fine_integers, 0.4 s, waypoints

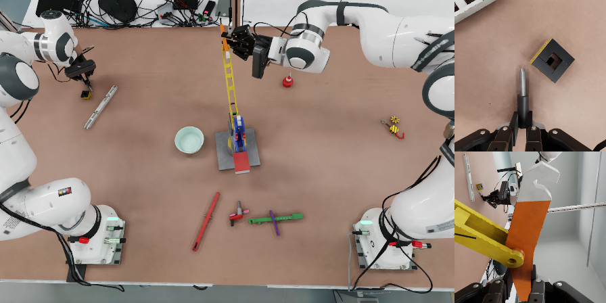R 606 45 326, 36 93 -6, 11 2 99, 26. L 660 717 15, -9 13 -99, -58 80 16, 14. Camera -124 9 1060, 38 3 -93, 2 -100 -3
60627,4549,32600,5027,21026,20097,2612,66004,71684,1460,9603,-29292,-2323,1386

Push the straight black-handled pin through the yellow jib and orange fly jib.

60617,4558,32581,5022,21031,20098,33,66028,71089,5604,9657,-29291,-2358,16
